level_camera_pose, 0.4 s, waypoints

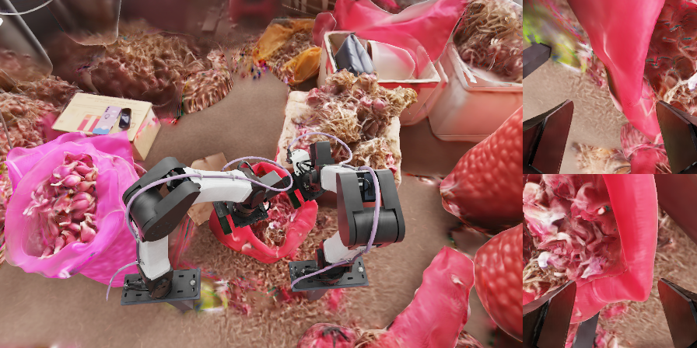R 123 872 449, -31 88 37, 83 6 55, 86. L -73 873 348, -25 95 18, 88 15 44, 86. Camera 1190, -1 85 52, 100 1 0
R531718362469588537583506555086 L482718337475595518588515544086

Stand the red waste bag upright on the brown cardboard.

R530716366466585540581506558087 L480715337474595519587515547087
